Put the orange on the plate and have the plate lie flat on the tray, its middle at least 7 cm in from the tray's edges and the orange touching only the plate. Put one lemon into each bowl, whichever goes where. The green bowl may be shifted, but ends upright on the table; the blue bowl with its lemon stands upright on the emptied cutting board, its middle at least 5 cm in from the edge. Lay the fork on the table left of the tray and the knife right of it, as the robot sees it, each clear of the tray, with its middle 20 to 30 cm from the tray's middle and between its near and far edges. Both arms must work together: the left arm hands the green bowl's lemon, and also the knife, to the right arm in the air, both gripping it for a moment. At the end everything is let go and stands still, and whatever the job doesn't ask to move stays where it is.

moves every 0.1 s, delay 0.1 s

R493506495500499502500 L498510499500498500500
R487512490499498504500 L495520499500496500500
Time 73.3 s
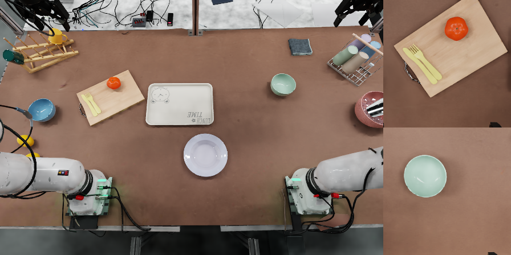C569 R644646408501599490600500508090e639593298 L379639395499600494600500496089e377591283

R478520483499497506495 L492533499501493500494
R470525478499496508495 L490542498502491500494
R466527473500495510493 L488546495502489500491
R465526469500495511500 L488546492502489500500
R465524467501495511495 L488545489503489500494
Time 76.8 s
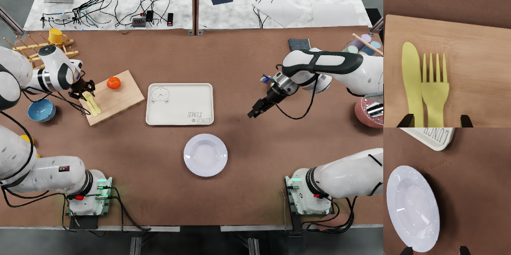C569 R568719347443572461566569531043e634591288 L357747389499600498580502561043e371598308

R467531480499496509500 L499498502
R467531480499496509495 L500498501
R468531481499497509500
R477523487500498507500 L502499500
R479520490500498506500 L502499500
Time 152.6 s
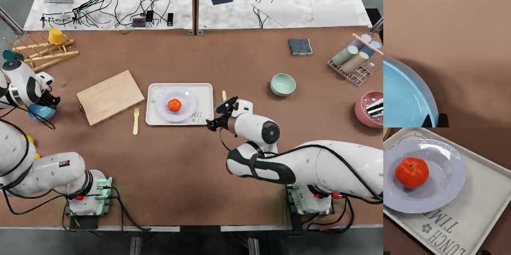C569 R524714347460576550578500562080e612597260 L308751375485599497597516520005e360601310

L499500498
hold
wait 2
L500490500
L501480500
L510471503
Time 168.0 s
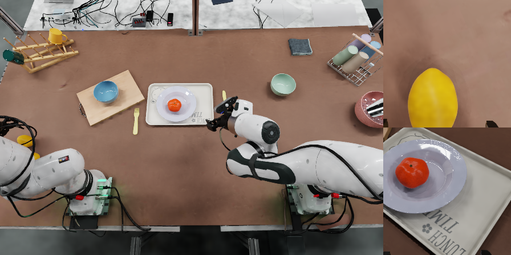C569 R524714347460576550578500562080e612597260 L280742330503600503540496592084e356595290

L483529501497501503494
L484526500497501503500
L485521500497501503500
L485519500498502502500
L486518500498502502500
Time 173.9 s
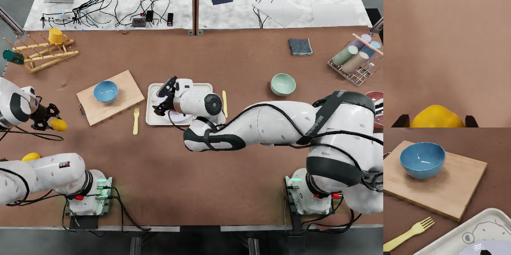C569 R460704362437566541554500584080e585612287 L331735345501600499544501590052e370591267

R471523507499497499500 L542489515
R482524504499498498500 L543489515
R491524501499499497500 L544489516501501499490
R495523498498499497500 L545490516
R498522497498499497500 L547490517
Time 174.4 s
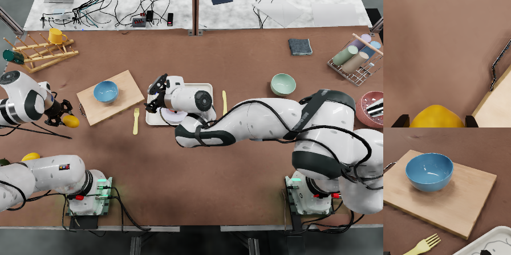C569 R451705364435565540552500585080e580617291 L346733349498600499547501588052e373591263

R499522497498499497500 L548490517
R499519498498499498500 L548490517
R499514500 L548490517500499498490
R499507501 L548489517
L549489518500500498490
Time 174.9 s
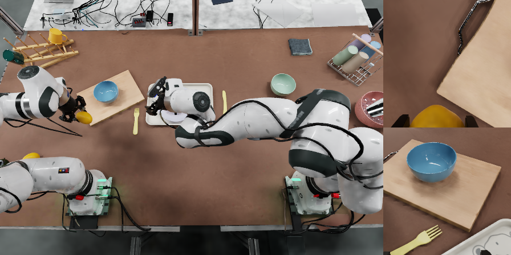C569 R451710364436567538550499586080e579619293 L363731353498600500547501588052e374591262

R499498499 L549488520
R499497498 L549487521
R500498498 L550488522
R501499498 L551489522
R502499499 L552491522499500498490
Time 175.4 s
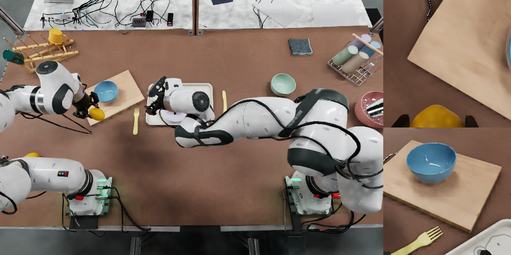C569 R450710364436567538551500586080e579619294 L379728357498600501548500588052e375591262

R502499499 L553493522
R502499499 L554495523498500497490
R502499499 L555497523497500497490
R502499499 L556498524497500497490
R502499499 L557499524496500497490
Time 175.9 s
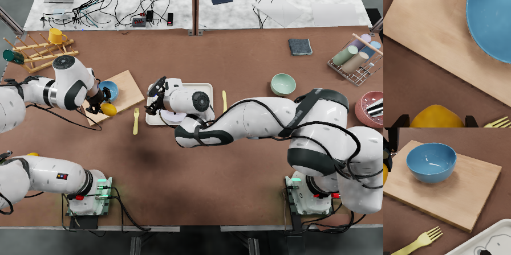C569 R450710364436567538551500586080e579619294 L395724362497600503550499587052e377591264

R502499499 L558500524496500497490
R502500499 L559500523496500496490
R502499499 L560501522496500496490
R502499499 L560501521495500496490
R502500499 L548502517495499496490
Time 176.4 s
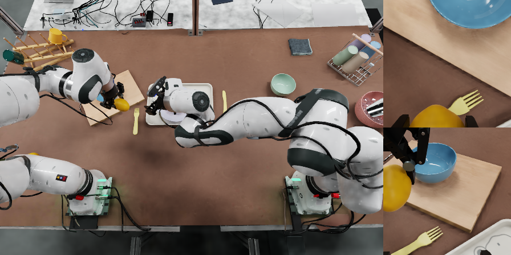C569 R450710364436567538551500586080e579619294 L411722367497600504551498586052e380590271

R502500499 L545503516495499496490
R502500499 L541503515496499496490
R502500499 L540503514496500496490
R502499499 L538503513496500497490
L535504511496500497490
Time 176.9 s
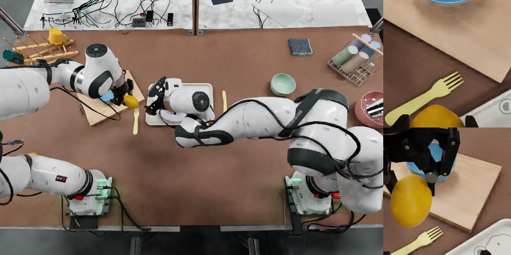C569 R450710364436567538551500586080e579619294 L421721371497600504551498586052e382590276

L531504511496500497490
L528505510496500497490
L527504510496500497490
L526504510496499497490
L527504510496500497490
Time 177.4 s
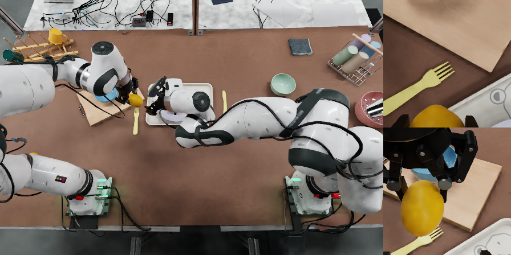C569 R451710364436567538551500586080e579619293 L426720372498600503551498586052e383591279

L525505509496500497490
L522505508496500498490
L519506507496500498490
L518506506496500498490
L517506506497500498490
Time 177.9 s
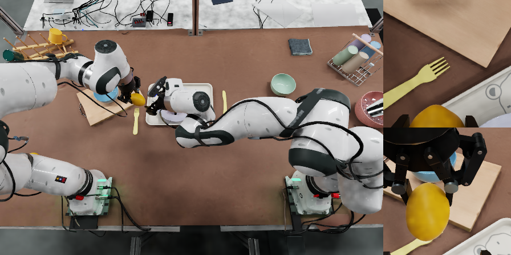C569 R451710364436567538551500586080e579619293 L428720373498600503551499586052e384591281

L516505506497500498490
L515505506497499498490
L511505505497499498490
L507504503498499498490
L502503501
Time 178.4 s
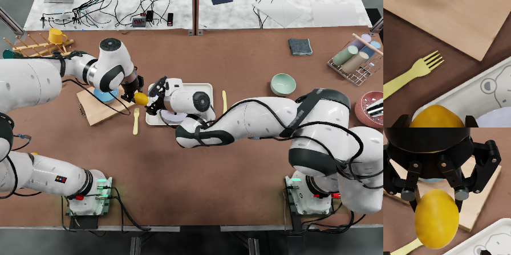C569 R451710364436567538551500586080e579619293 L432721374499600501551500586052e385591284

hold
L497498499
L497497499
L498497499
L498497499
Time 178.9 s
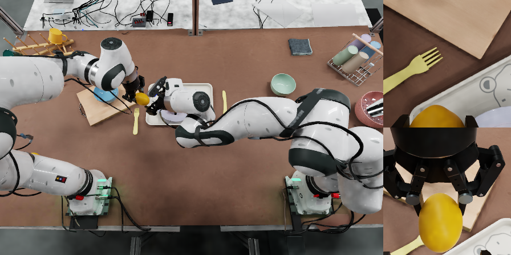C569 R451710364436567538551500586080e579619293 L433722375500600499550501587052e385592287

L498497499
L498497499
L498497499
L498497498
L498499498
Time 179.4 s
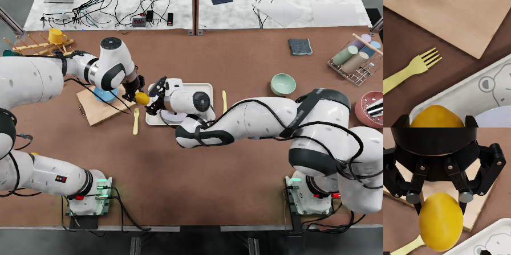C569 R451710364436567538551500586080e579619293 L433722375500600500551500586052e385592286

L498500497
L498502497
L498502497
hold
hold
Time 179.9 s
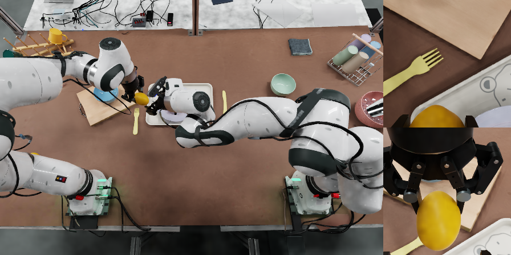C569 R451710364436567538551500586080e579619293 L432721374500600500551500586052e385591285

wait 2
R494506503
R490511505
R482518509
R475523512
R475521513
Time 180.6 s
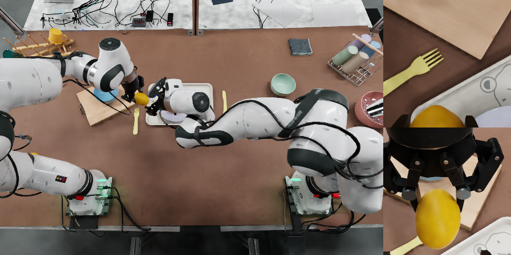C569 R450712364436567538551500586080e578620294 L432721374500600500551500586052e385591285

R474521514
R476519514
R477517514
R479515512
R483511510
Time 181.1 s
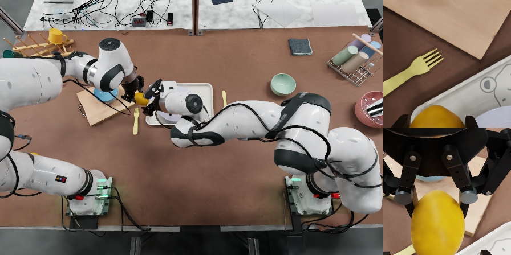C569 R445718367436567539551499586080e573627295 L432721374500600500551500586052e385591285

R484510509
R486509508
R486510508
R486511508
R485511507
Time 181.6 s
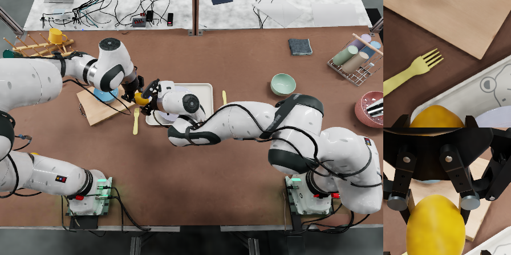C569 R442720368436567539551498586080e571631296 L432721374500600500551500586052e385591285

R487510506
R489508505
R491506505
R492505504
R492504504
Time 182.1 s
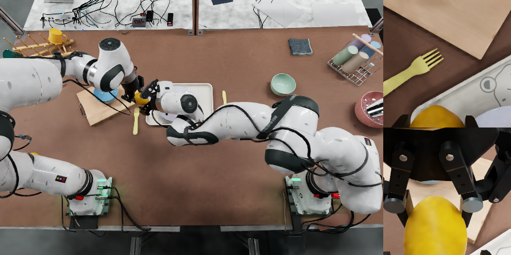C569 R440722369436567539551498586080e570633297 L432721374500600500551500586052e385591285

R493504504
R495503503499500500460
R497502501500500500460
R499501499500500500460
R500500498500500500460
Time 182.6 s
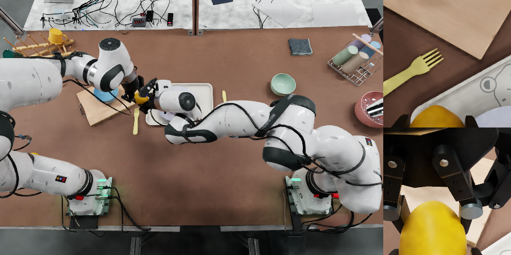C569 R438723370436567538551500586059e569635299 L432721374500600500551500586052e385591285

R501500499500500500460
R501500499500500500460
R501500499500500500460
hold
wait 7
L501499500499500500533
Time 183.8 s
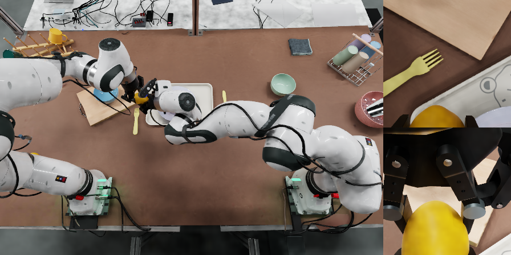C569 R438723370436567538551500586054e569636299 L432722374500600500551500586051e385591285

L501499500499500500533
L501499500499500500533
L501499500499500500526
L500499501500500500513
hold
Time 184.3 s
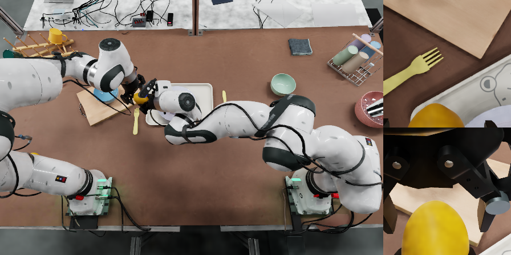C569 R438723370436567538551500586054e569636299 L433722374500600500551500586083e385591285

hold
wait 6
L499491501
L499481503
L498483511500493500500
L496489519500487500500
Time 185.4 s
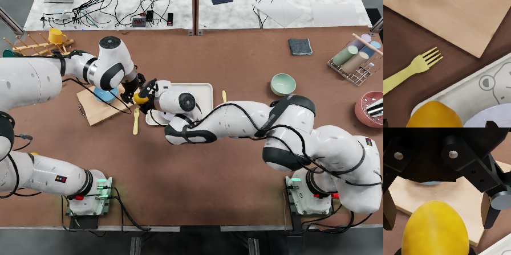C569 R438723370436567538551500586054e569635299 L433719375500600500551500586084e385591285

R511499502499501497490 L495505525500480500500
R521499504497501495490 L494519528500475500500
R535499506495501492490 L496534532499474501500
R546498507493501489490 L498543536500474501500
R554497507492500487490 L498545537501477501500
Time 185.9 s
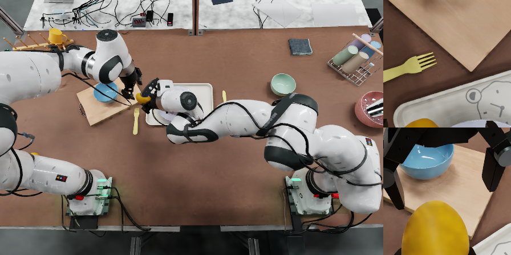C569 R443724371438569537552500585054e571633299 L431720381501600499529501596084e385592290

R556495505492499487490 L498543536501480502500
R556495502492498487490 L498531527501487502500
R556497501492498487490 L499519520502492502500
R555498500492498487490 L499509514503496502500
R554498501492497487490 L498504511503498502500
